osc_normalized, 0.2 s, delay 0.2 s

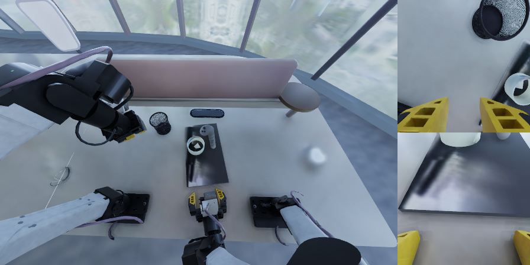R 40 -26 12, 85 16 -50, 18 -98 0, 93. L 234 231 206, 21 1 -98, 50 -86 10, 29. Camera 57 1 560, 45 1 -89, 2 -100 0

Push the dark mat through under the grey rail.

[0.075, 0.016, 0.000, -0.006, -0.004, -0.006, -1.00, 0.002, -0.008, 0.004, -0.014, -0.005, -0.002, 0.35]
